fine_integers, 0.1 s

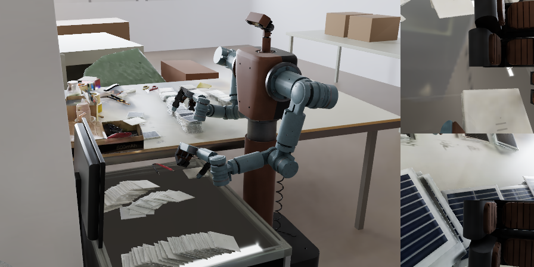R 280 -425 156, 56 -2 -83, 47 83 29, 145, tips -79 -43 124, -125 -204 91, -100 -217 86, -14 -81 62, 5 -92 52. L 384 81 23, 32 13 -94, 41 -91 1, 105, tips -77 60 116, -101 178 110, -75 189 107, -12 83 61, 8 92 53. Camera 942 1738 838, -32 -88 -34, -94 34 0
27979,-42527,15612,7522,24485,1978,14456,-7877,-4269,12362,-12537,-20363,9143,-10037,-21681,8624,-1406,-8145,6171,544,-9167,5245,38425,8130,2329,-29656,-6433,-5334,10483,-7691,6016,11619,-10061,17819,10963,-7537,18868,10696,-1214,8252,6085,823,9165,5280

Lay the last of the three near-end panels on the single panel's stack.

27979,-42527,15612,7519,24475,1978,14402,-7877,-4269,12362,-12538,-20365,9142,-10057,-21711,8589,-1406,-8145,6171,545,-9177,5274,38591,8192,3479,-29656,-6430,-5319,11618,-7720,5918,11663,-10316,18319,10741,-7773,19370,10466,-1214,8256,6094,823,9167,5286
